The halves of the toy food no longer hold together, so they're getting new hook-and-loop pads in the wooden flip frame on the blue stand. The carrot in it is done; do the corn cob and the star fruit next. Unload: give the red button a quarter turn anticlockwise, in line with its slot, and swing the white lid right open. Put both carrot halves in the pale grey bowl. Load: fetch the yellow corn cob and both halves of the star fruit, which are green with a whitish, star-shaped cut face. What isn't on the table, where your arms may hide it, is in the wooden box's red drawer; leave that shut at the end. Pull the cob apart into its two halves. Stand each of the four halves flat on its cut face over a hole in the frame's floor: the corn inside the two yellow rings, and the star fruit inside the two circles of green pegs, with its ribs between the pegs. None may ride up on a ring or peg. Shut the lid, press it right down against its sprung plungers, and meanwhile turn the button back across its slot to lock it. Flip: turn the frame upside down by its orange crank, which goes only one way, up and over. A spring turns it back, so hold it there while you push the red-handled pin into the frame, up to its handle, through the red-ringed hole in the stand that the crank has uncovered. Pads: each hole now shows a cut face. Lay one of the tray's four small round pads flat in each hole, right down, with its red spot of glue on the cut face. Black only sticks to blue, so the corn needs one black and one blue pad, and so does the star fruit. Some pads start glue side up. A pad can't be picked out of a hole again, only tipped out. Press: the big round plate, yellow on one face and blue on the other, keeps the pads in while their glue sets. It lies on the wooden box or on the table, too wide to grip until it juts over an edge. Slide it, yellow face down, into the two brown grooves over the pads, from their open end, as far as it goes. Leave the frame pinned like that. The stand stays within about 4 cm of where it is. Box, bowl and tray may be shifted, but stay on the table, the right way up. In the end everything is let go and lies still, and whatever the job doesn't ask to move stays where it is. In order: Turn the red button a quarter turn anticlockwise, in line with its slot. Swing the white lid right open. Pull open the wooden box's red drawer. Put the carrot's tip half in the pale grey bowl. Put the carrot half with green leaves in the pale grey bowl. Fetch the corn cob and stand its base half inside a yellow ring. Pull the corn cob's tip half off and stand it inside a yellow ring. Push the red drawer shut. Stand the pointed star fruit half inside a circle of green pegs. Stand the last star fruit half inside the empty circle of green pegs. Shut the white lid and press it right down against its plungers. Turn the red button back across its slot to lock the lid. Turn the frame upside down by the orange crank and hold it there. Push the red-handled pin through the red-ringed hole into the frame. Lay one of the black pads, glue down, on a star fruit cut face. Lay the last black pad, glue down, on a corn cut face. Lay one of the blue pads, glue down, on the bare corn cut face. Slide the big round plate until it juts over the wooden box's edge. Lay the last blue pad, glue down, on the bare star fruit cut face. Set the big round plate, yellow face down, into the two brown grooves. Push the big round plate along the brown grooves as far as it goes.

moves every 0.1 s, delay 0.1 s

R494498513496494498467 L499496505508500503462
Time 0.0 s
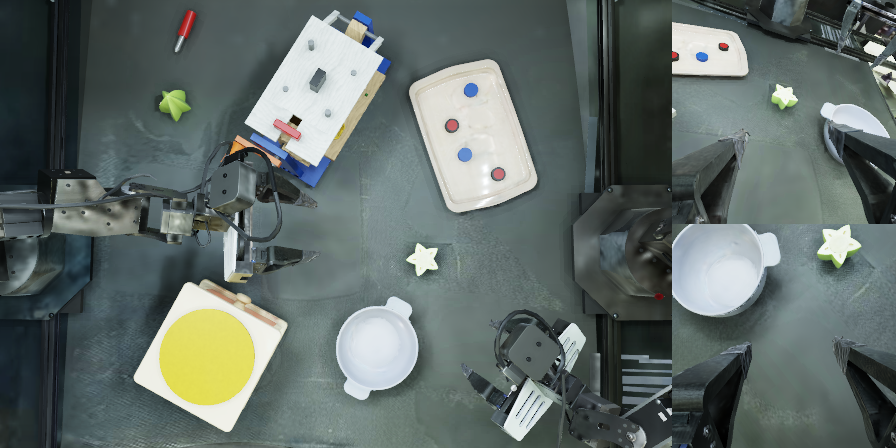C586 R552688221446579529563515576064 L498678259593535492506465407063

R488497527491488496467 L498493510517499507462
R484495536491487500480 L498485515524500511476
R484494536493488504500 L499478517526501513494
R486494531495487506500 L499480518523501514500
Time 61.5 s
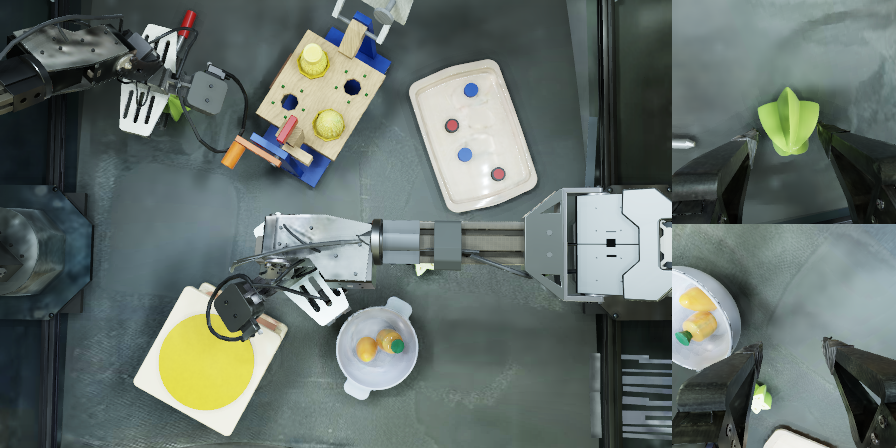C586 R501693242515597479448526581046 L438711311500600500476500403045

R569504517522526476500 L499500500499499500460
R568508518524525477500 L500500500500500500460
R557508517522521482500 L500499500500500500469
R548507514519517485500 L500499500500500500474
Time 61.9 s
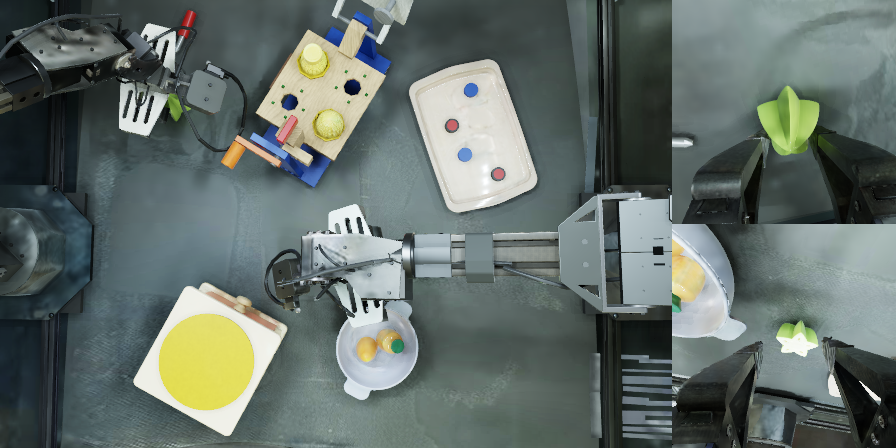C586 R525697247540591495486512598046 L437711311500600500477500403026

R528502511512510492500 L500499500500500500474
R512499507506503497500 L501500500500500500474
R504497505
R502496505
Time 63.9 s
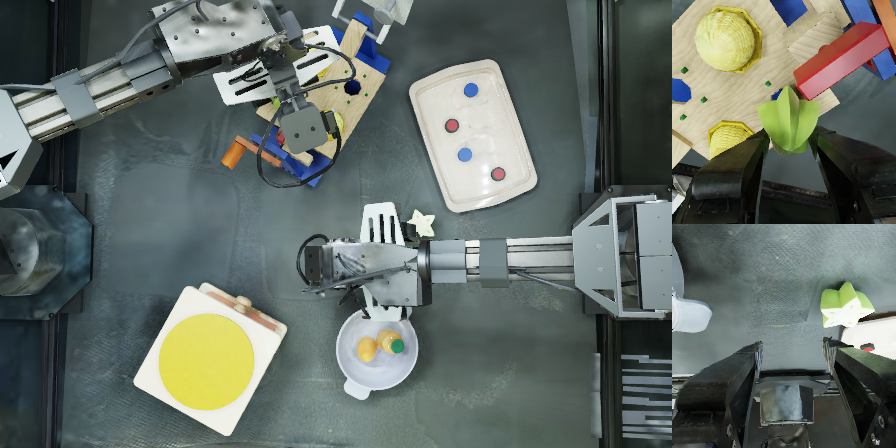C586 R535698250549587502497499600046 L486687310499600500408499460026

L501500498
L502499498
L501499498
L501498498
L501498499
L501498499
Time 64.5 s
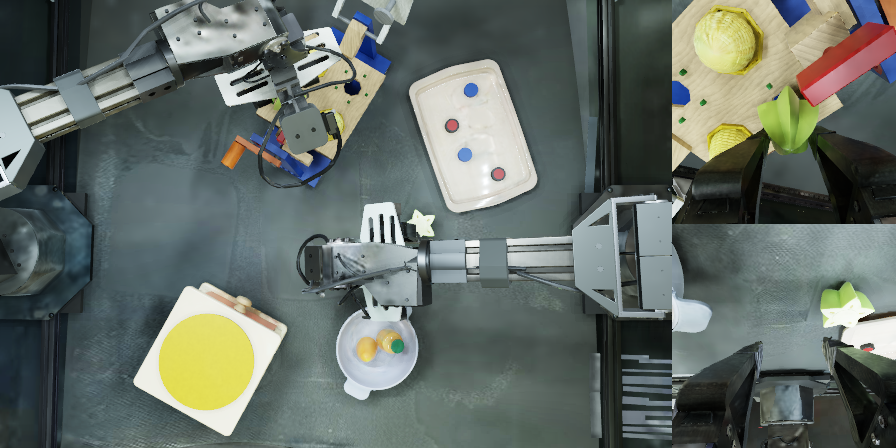C586 R535698250549587502497499600046 L486688310500600500408499460026

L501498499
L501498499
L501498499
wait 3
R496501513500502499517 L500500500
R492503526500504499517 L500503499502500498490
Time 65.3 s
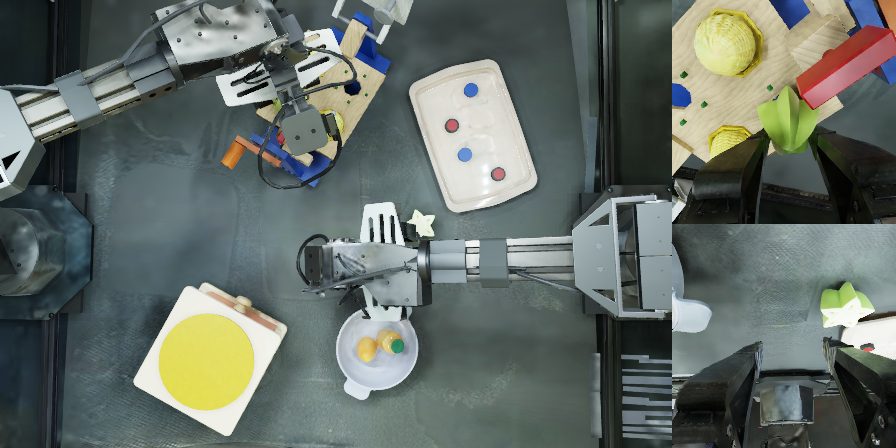C586 R535698250549587502497499600050 L486688309500600500408500461026

R490509535500506499509 L500504499
R491516538500506498500 L500505499
R500523524500503498500 L499503500
R508528510
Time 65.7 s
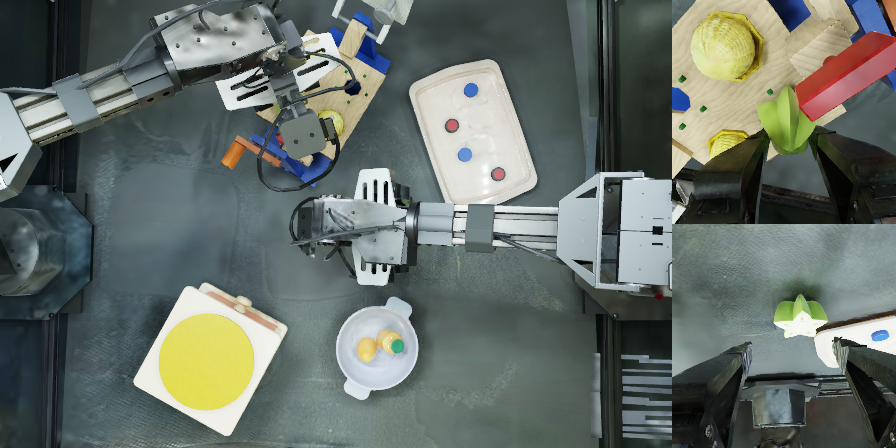C586 R532700261549587499505498600063 L486690309501600501408502461026

R511526501
R512523498
R508515497
R505510498
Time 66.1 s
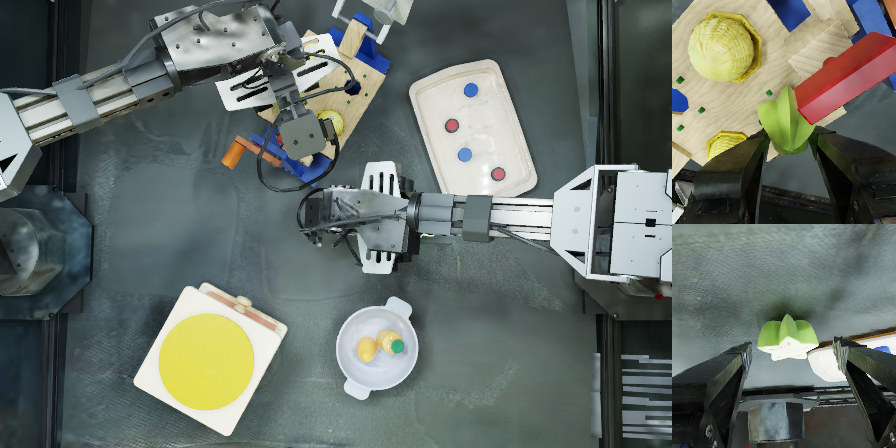C586 R534707263548587499506498600063 L486690309501600501408502462026

R504507498
R503506498
R503506498 L500500499500499500514
R503506498 L500500500500499500511
R502504498 L501499500500500500508
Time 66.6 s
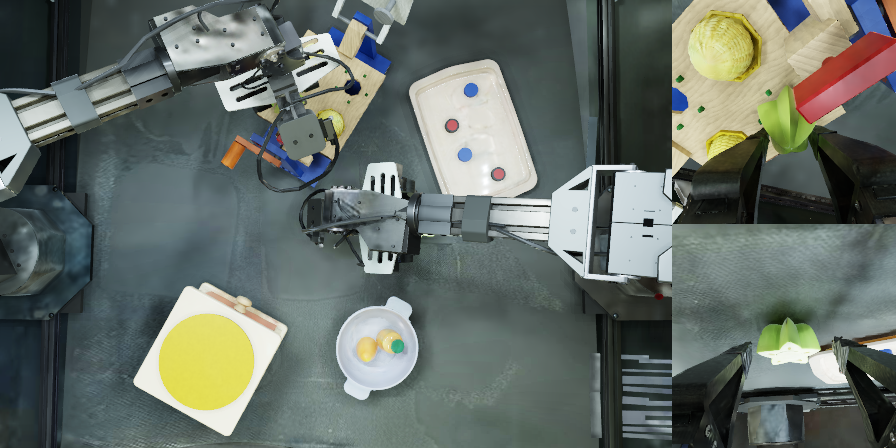C586 R535708263549587499505498600063 L486690309501600501408502461032

R501503499
R501501499
hold
L501485500
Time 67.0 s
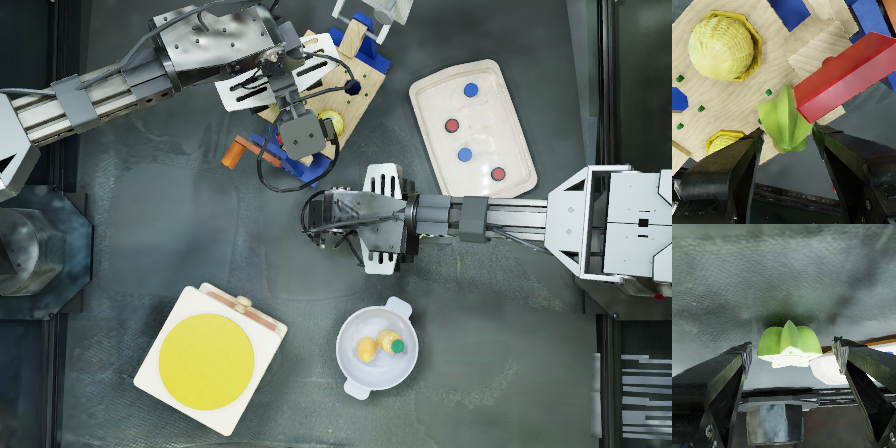C586 R536709263550586499505499600063 L486690309501600501408502461036

L501472500
R500500500500500500460 L501475501
R500500499500500500460 L502486501
R500500500500500500460 L502494501
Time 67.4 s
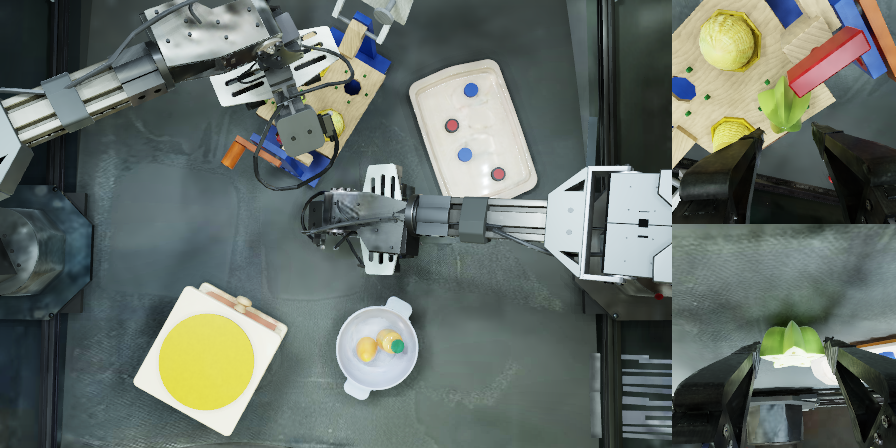C586 R536709263550586499504499600047 L485684309501600501408501461036

R500500500500500500460 L502496501
R500500499500500500460 L502496501
R500500500500501500460 L502498501
R500487500 L500479490504502496522
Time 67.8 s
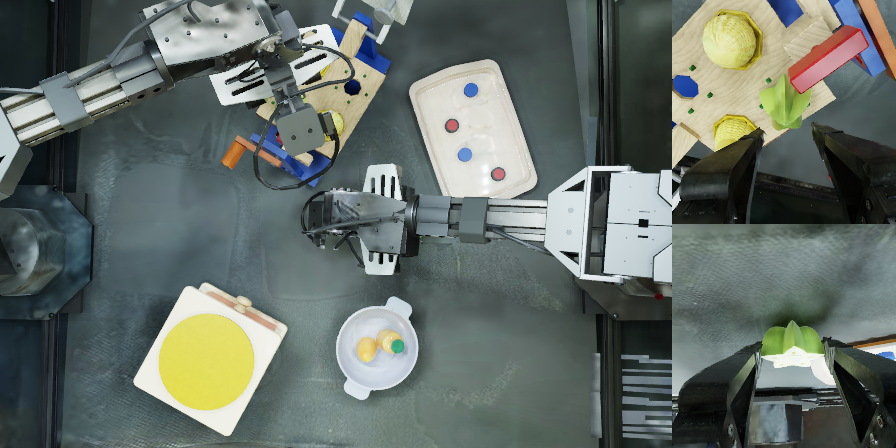C586 R536709263550586499504499600045 L486683309501600501408501461036

R500474500 L499460479508503492522
R496459492497494507490 L497451458515506486512
R490448485494488515490 L497454444519508483500
R486448473490480524490 L500459434521510481500
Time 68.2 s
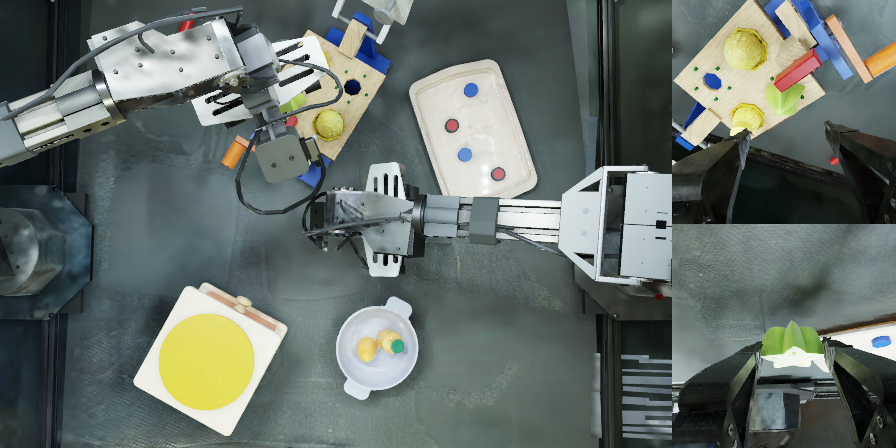C586 R536701262549587499500501600045 L485668300514598514408518466057

R486452465488475529490 L502465431522511481500
R485455462488472532490 L505470431523511481500
R485456461488471533490 L508474430523511481500
R486457461490471533490 L512479430524511482500
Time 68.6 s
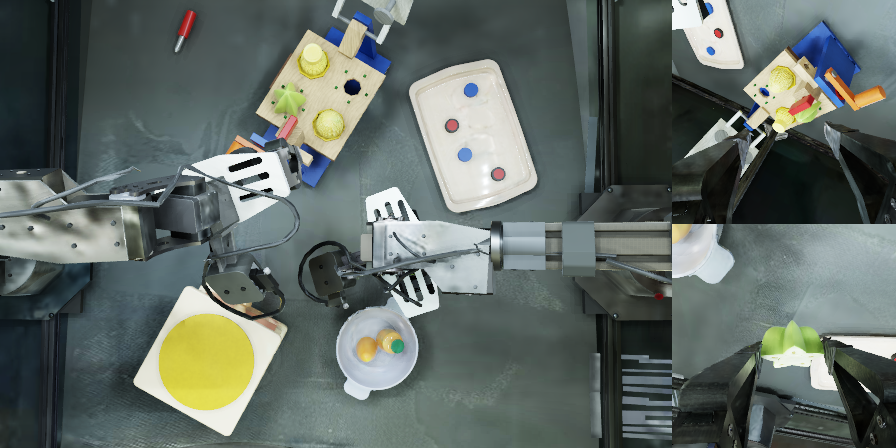C586 R531685250518598497466509593045 L487652275542584536414549484057

R486456461491472533490 L514482429525511482500
R485456460493472533490 L518486428525511482500
R485455459494472534490 L521490428526510482500
R485455459496473535490 L525498427527510482500
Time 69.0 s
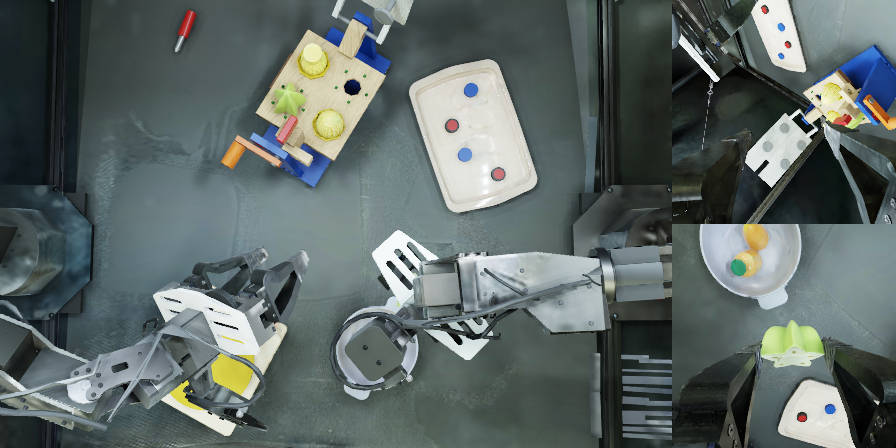C586 R526671237481597487432497573045 L492643249565558548430571509057

R484455459497474536490 L529501426527510481500
R485455459498476536490 L533506428526509480500
R485454459498478536490 L536510431525509480500
R487461465499482531490 L533514442522508483500
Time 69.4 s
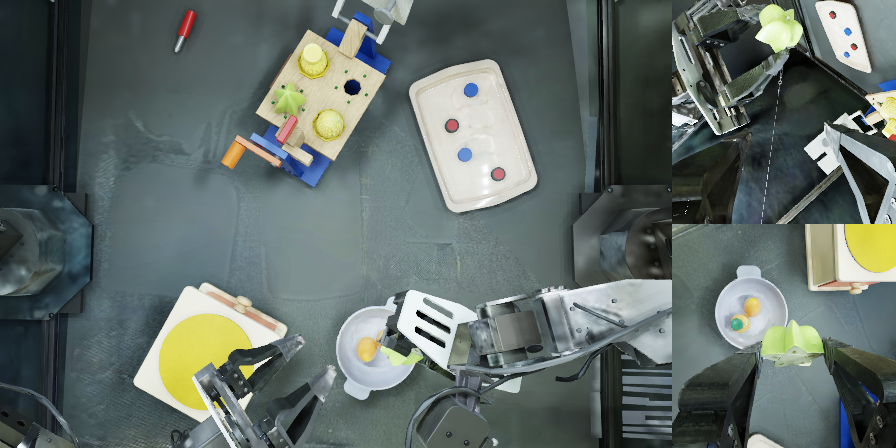C586 R522655222449582473419464546045 L501642224581526553451579537057

R489467471499486526490 L528514452519507485500
R492480483498493515490 L517509472511504491500
R495489492498498507490 L509506488506502496500
R497496498 L504502496502501498500
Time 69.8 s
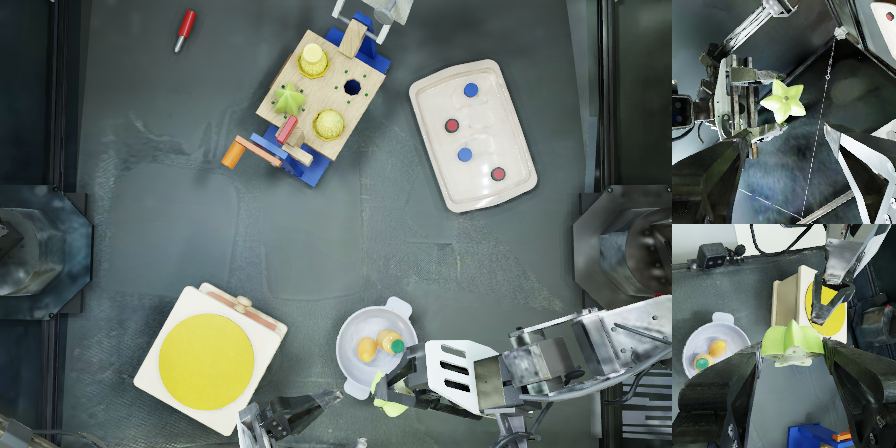C586 R519646213434566463425443532045 L509645209586504550465576554057

R498497499 L503504498
R498498499 L503503499
R498497498 L503504499
R498497499 L502503500
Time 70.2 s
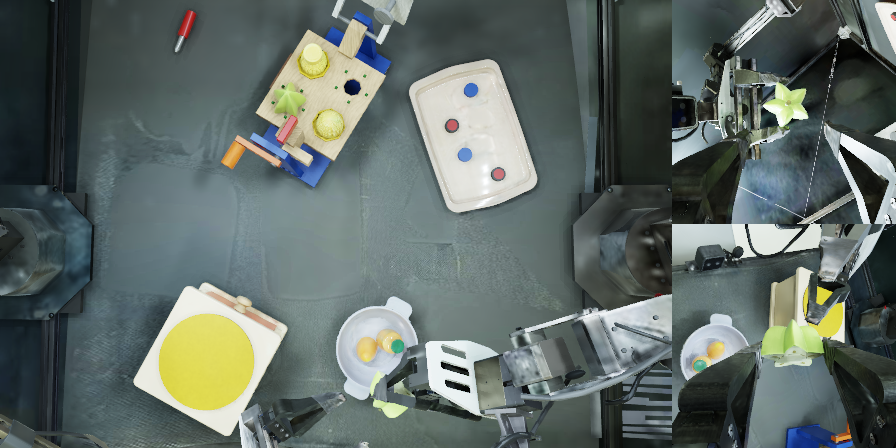C586 R519646213434565463425442532045 L509645209587503550466576555057

R498498499
R498499499
R499499500
hold
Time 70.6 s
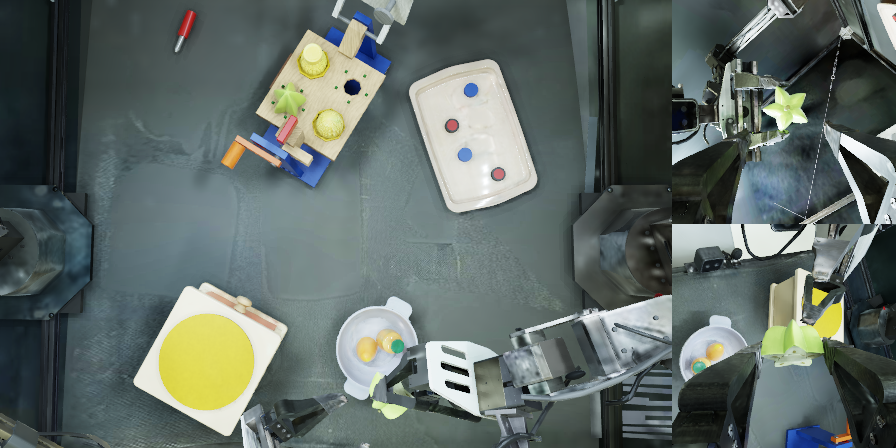C586 R518645213433564463426442533045 L510646208587502549467576556057

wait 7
L508499504
L516499507500499501500
L521498510
L521497510
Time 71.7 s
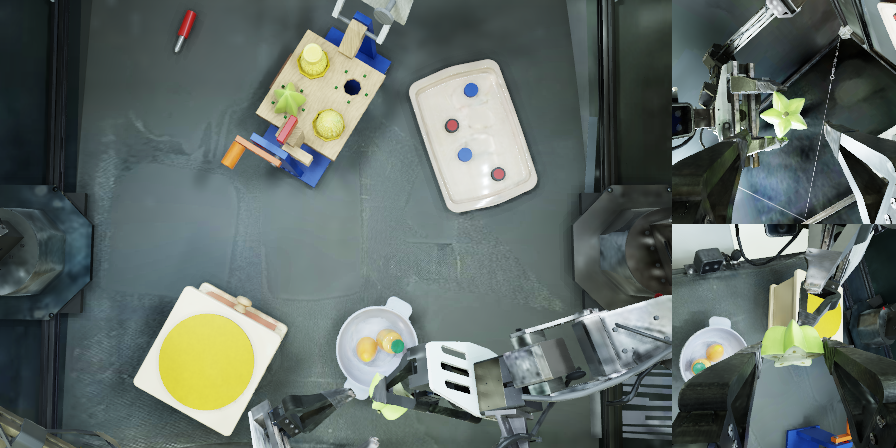C586 R518645213433564463426442533045 L513646210586503550466576555057

L517497507
L513498504
L507498500
L504498499
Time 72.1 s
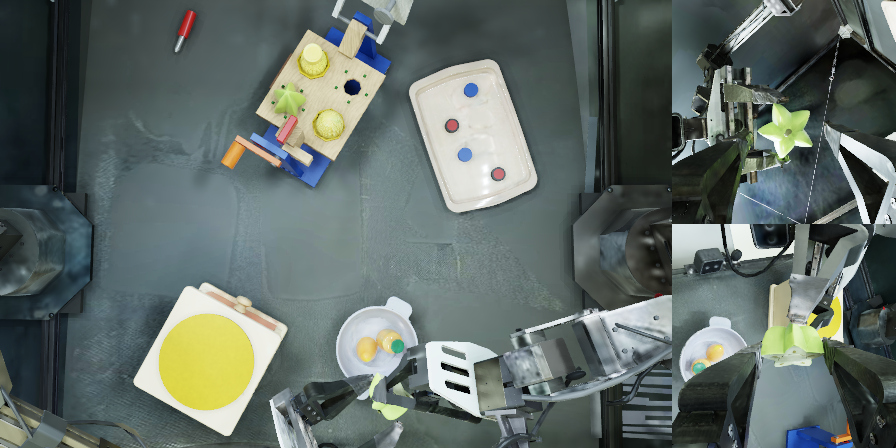C586 R518645213433564463426442533045 L518646214586503551465576554057

L502498497
L501498498
L501498498
L501497498
L501498498
hold
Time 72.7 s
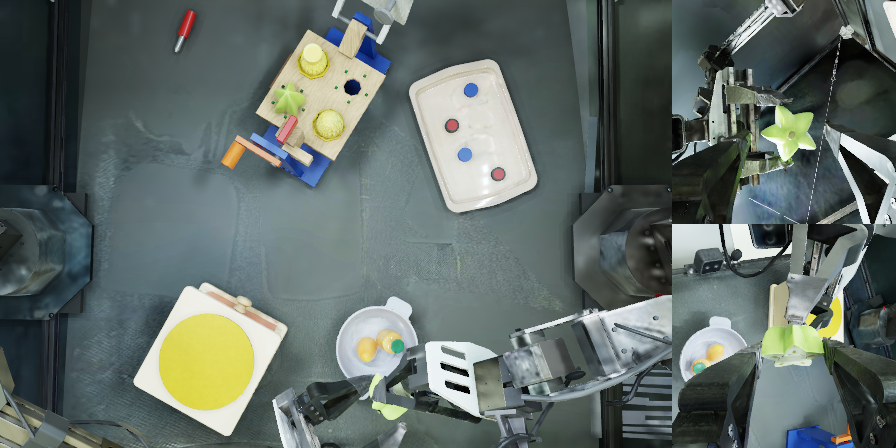C586 R518645213433564463426442533045 L519646213586503551465576555057

L500500499500501500460
L500499499500501500460
L499500500500500500460
L499500500500500500462
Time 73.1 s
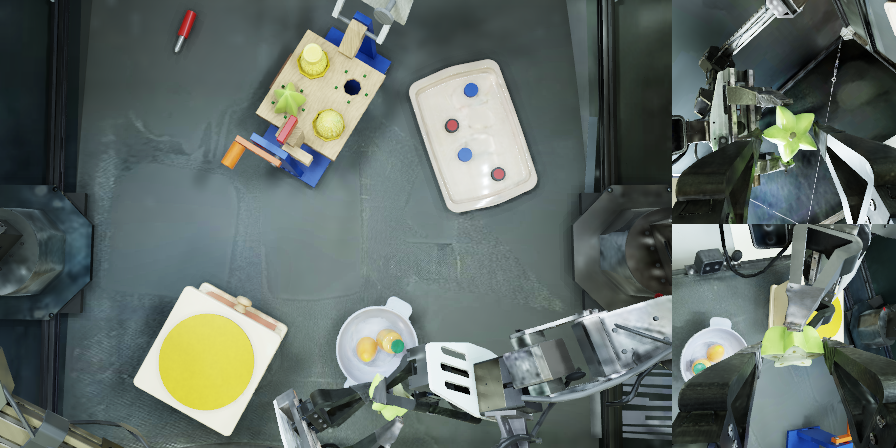C586 R518645213433564462426442533045 L519646213586503550465576555039

L499500500500500500462
L499499500500500500462
R500501500500500500514
R500500500500500500514
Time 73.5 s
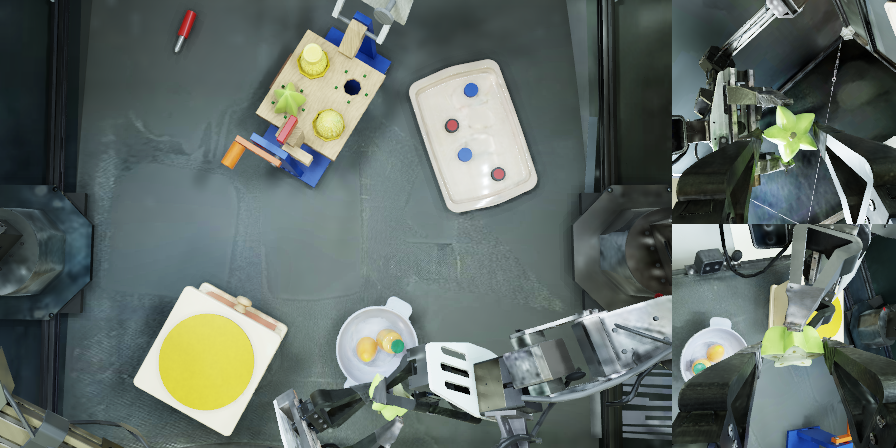C586 R518645213433564462426442533045 L519646213586503550465576555038

R500500500500500500511
hold
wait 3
R508493504 L490501500497498500490
R515485509 L480502500493496500490
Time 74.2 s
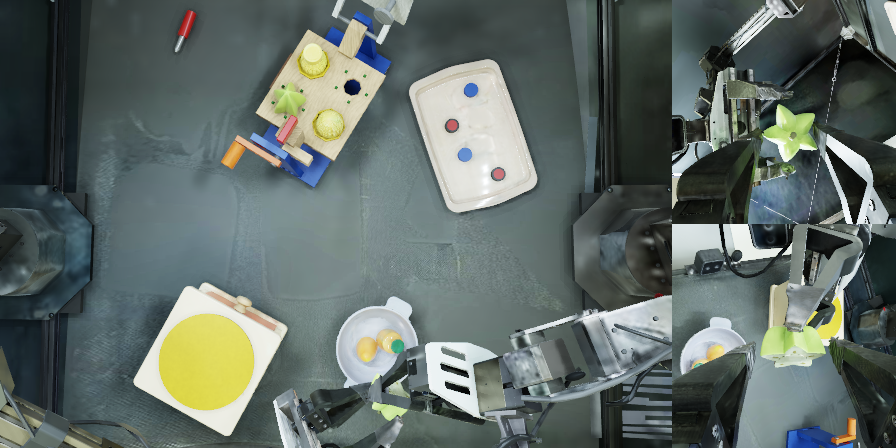C586 R519645213433564462425442533057 L519646214586503551465576555038

R522482524497507503473 L482508520482488499490
R525484536495513506473 L487513537473482498490
R523496556491524511485 L494518557467476497490
R520507569488532514500 L498517567464473495490
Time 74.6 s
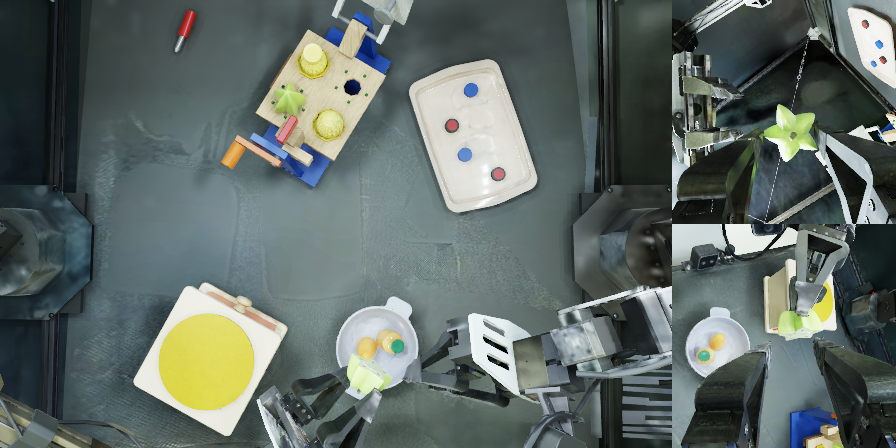C586 R526640221427560467432441544032 L513651221578515561458585532038

R517513578486536518500 L498516569463471492490
R516516579486536519500 L498516566463470490490
R512514565489528516500 L499516563464470488490
R508512550493521512500 L499517561465470486490
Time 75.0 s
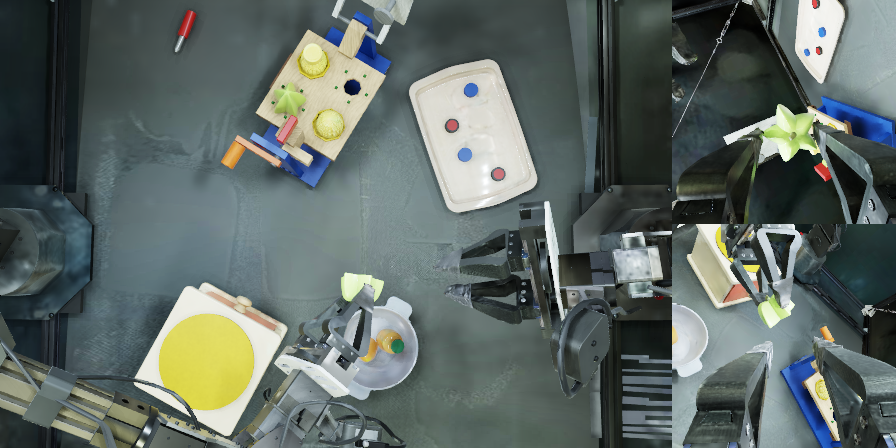C586 R532642247408538494471442576031 L512658245555540573464591478038

R508514557491523512500 L499516561467469484490
R509517571487528515500 L499515560468469483490
R509517567488526513500 L500514559469469481490
R507514552492519510500 L501514558470468480490
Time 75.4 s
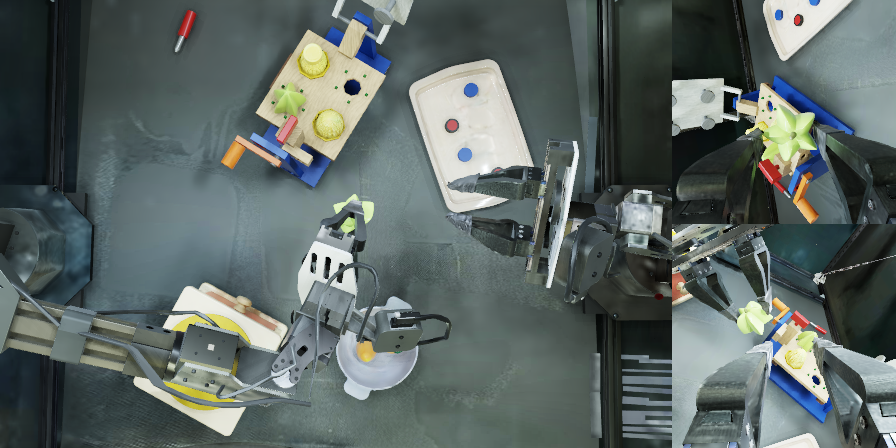C586 R535646269404522519506452588031 L510666266535561571497577436038

R505516555491517509500 L502514557472468479490
R505519567487520512500 L502514557473468479490
R504521578485520513500 L502517557474467478490
R503522578484518515500 L503519558474467478490
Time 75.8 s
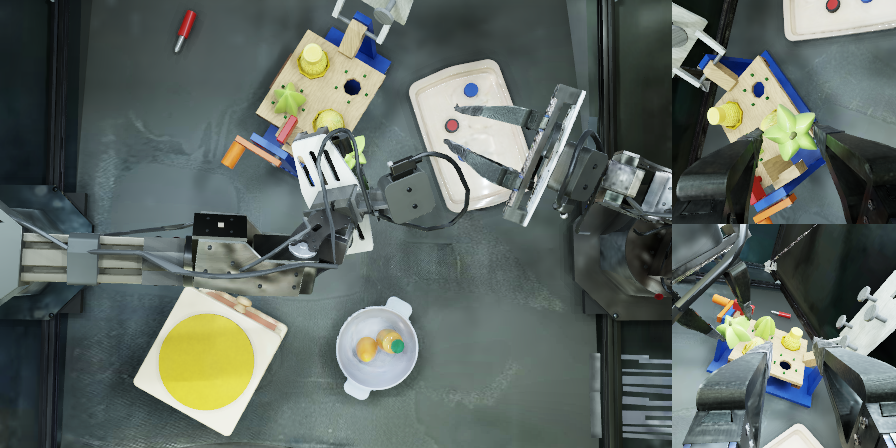C586 R536650291409512540535471589031 L509671287525576560542547423038

R499521574484513516500 L504520556476468478490
R495516572484509518500 L504519555477468479490
R492512560487504517500 L505524542483475483490
R491510549490501515500 L505528532488482487490
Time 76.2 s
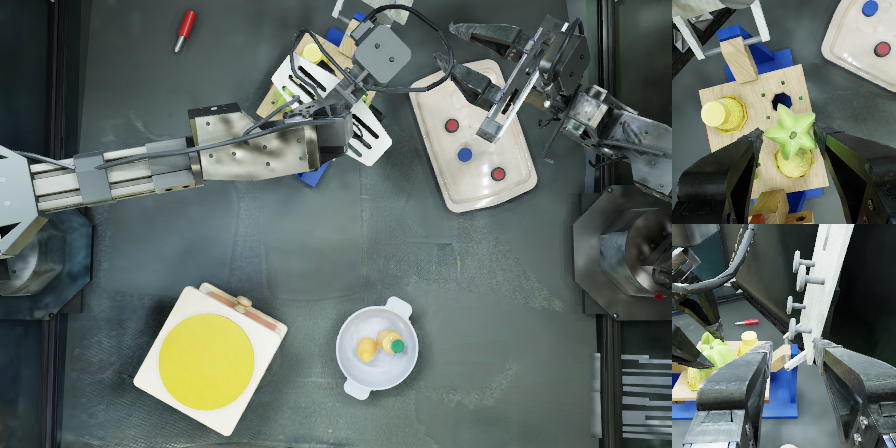C586 R535658318415505553553500585031 L508678307523585547578512439038

R493506527495500509500 L507527514493491492490
R497501511499500504500 L506525503496497496490
L504518499
R500498500 L502512499
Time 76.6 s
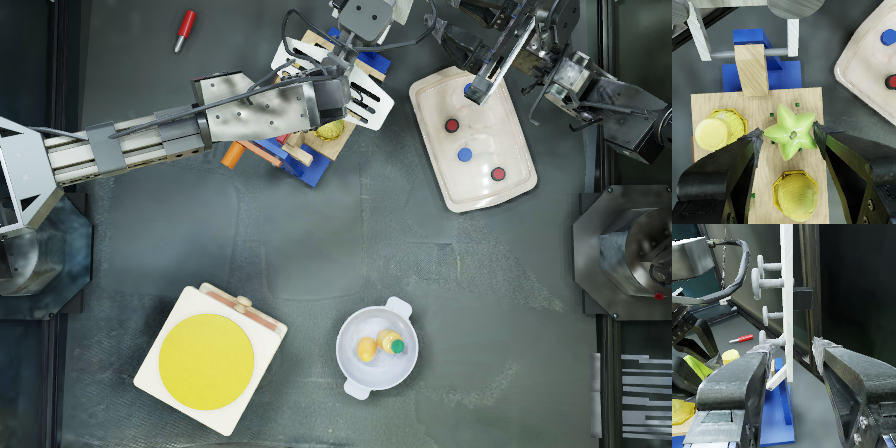C586 R534661328416500554553512584031 L509685312526587543586500448038

L502507500
L501507500
L502507500
L502506500
